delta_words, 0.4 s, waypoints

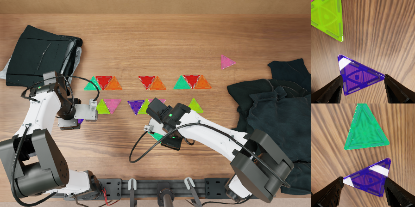R 67 852 158, 3 100 -2, 31 1 95, 62. L -299 848 223, 1 100 -3, 8 -3 -100, 62. Camera 899, 0 95 32, 100 0 0

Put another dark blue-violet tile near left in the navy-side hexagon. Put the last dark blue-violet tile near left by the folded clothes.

R right 19 up 8 away 82 tipaway 1 ccw 10 tipleft 1 close 6 L right 14 up 7 away 43 tipaway 1 cw 1 close 6
